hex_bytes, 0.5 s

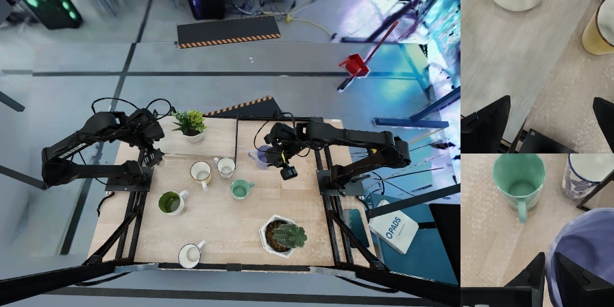R 163 728 279, -44 89 -12, -34 -4 94, 7. L -285 697 340, 31 94 17, 42 3 -91, 66. Camera 932, 0 91 41, 100 0 0

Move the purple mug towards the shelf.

678AC988B7848018EAFFF8008008008008008002C2
